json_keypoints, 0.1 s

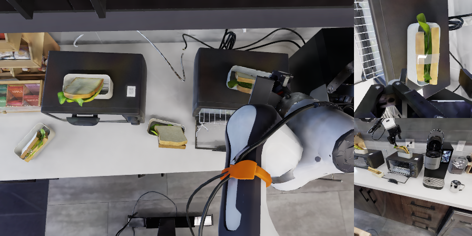R 664 -259 358, 56 1 -83, 82 -18 54, 75. Camera 452 9 963, 21 -3 -98, 0 -100 3
{"arm": {"points": [597.7, -260.8, 457.9, 625.5, -250.6, 332.3, 703.1, -267.9, 383.8]}}

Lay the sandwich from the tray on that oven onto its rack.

{"arm": {"points": [616.5, -260.0, 426.8, 644.8, -249.9, 301.4, 722.0, -266.9, 353.0]}}
